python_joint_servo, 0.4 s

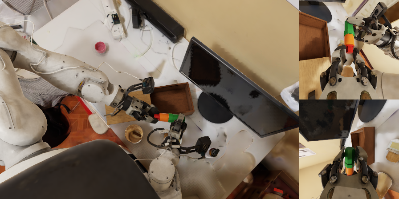R joints -71 -71 33 -114 30 40 -36, 398 61 174, 78 42 -45, -33 -33 -88, 32. L joints 45 -15 -6 -120 -2 -12 3, 320 123 174, 44 -81 -39, -49 -58 65, 20. Camera 200 -2 1041, 17 22 -96, 79 -61 0
right.servo_j([-1.239, -1.236, 0.568, -1.998, 0.518, 0.695, -0.633])
right.gripper.move(0.032)
left.servo_j([0.792, -0.253, -0.106, -2.088, -0.042, -0.213, 0.052])
left.gripper.move(0.020)

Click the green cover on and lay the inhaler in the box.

right.servo_j([-1.241, -1.236, 0.570, -1.999, 0.521, 0.690, -0.631])
right.gripper.move(0.048)
left.gripper.move(0.000)
